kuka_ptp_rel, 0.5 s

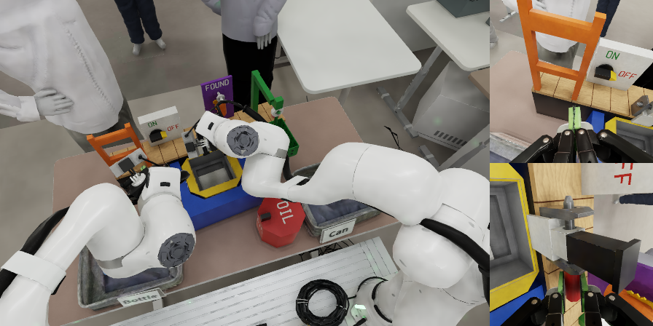R joints 41 10 -7 -111 -38 153 -31, 625 -33 206, 66 8 -75, 74 8 66, 21. L joints -39 -27 2 -141 72 135 -108, 494 193 295, 84 21 -50, 36 -91 22, 0. Camera 53 45 988, 48 -15 -86, -29 -96 0

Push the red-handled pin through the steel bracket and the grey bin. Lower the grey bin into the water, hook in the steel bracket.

R: PTP_REL {A1 0.29, A2 0.01, A3 -0.23, A4 0.02, A5 -0.76, A6 -0.13, A7 0.69}
R: GRIP(36.1)
L: GRIP(0.2)
